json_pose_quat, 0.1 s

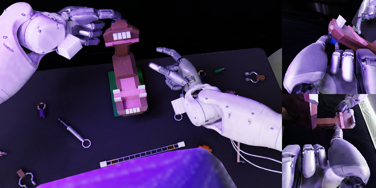R 566 -84 177, 42 91 5, -79 34 52, 94, tips -61 -40 194, -64 -156 199, -27 -77 97, -7 -80 92, 12 -87 82. L 612 13 337, -8 -99 -7, 53 2 -85, 20, tips -46 77 188, -44 112 194, -27 81 96, -7 82 90, 12 88 79. Camera 173 13 798, 42 -6 -91, -13 -99 0
{"right": {"position": [0.566, -0.084, 0.177], "rotation": [0.481, -0.201, 0.661, 0.540], "gripper": 0.094, "thumb": [-0.061, -0.040, 0.194], "index": [-0.064, -0.156, 0.199], "middle": [-0.027, -0.077, 0.097], "ring": [-0.007, -0.080, 0.092], "little": [0.012, -0.087, 0.082]}, "left": {"position": [0.612, 0.013, 0.337], "rotation": [0.160, 0.228, 0.694, -0.664], "gripper": 0.020, "thumb": [-0.046, 0.077, 0.188], "index": [-0.044, 0.112, 0.194], "middle": [-0.027, 0.081, 0.096], "ring": [-0.007, 0.082, 0.090], "little": [0.012, 0.088, 0.079]}}

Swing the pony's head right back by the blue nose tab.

{"left": {"position": [0.618, 0.012, 0.336], "rotation": [0.150, 0.219, 0.699, -0.665], "gripper": 0.018}}
